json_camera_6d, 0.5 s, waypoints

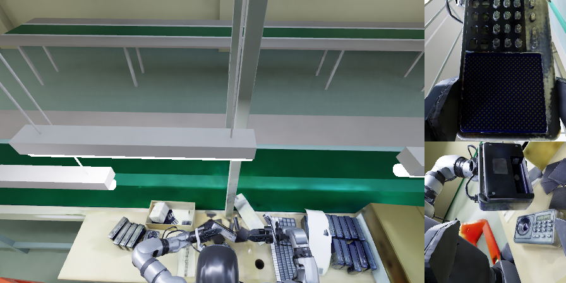R 159 396 882, -98 10 17, 18 19 97, 80. L 34 382 909, 96 -28 0, 8 26 96, 70. Camera 1073, 0 -69 -72
{"right": {"position": [0.159, 0.396, 0.882], "rotation": [-0.068, -0.977, 0.201, 0.182, 0.186, 0.966], "gripper": 0.080}, "left": {"position": [0.034, 0.382, 0.909], "rotation": [0.275, 0.922, -0.274, 0.077, 0.264, 0.962], "gripper": 0.070}}

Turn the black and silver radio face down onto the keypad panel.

{"right": {"position": [0.127, 0.385, 0.899], "rotation": [-0.111, -0.958, 0.265, 0.083, 0.257, 0.963], "gripper": 0.080}, "left": {"position": [0.032, 0.381, 0.908], "rotation": [0.274, 0.923, -0.269, 0.078, 0.258, 0.963], "gripper": 0.030}}
